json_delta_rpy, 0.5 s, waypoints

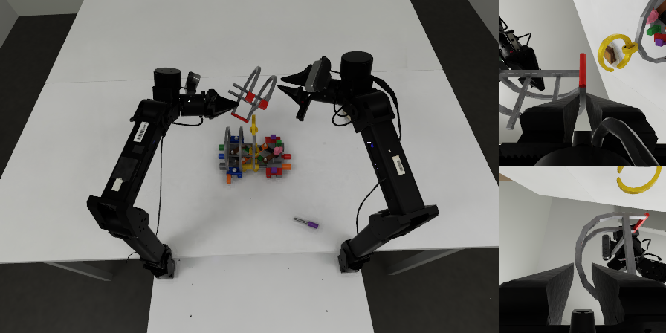R 368 -83 370, 47 85 -23, -87 42 -25, 21. L 360 50 306, 20 -94 -26, 38 32 -87, 8. Camera -170 9 908, 49 0 -87, -3 -100 -2

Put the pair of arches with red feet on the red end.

{"right": {"position": {"x": 16.1, "y": 25.0, "z": -7.1}, "rotation": {"roll": 0.2, "pitch": 0.0, "yaw": -0.2}, "grip": 0.23}, "left": {"position": {"x": -4.6, "y": -1.5, "z": 2.4}, "rotation": {"roll": -0.5, "pitch": -0.4, "yaw": -1.3}, "grip": 0.00}}
